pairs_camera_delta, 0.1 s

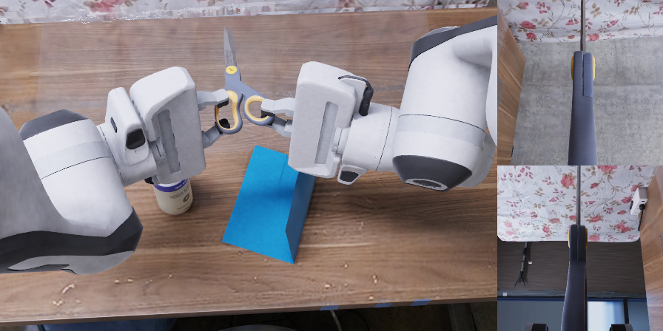R 28 -72 711, -96 -23 15, 0 54 84, 10. L -39 -72 714, 89 -38 25, 0 -54 -84, 49. Camera 863, 0 -54 -84

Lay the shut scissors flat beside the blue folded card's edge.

R: position x=+4 y=-1 z=+4 rotation rx=+0.4 ry=+4.1 rz=-3.1 grip=-10 | L: position x=-8 y=-10 z=+15 rotation rx=-2.4 ry=-2.5 rz=+6.3 grip=+1
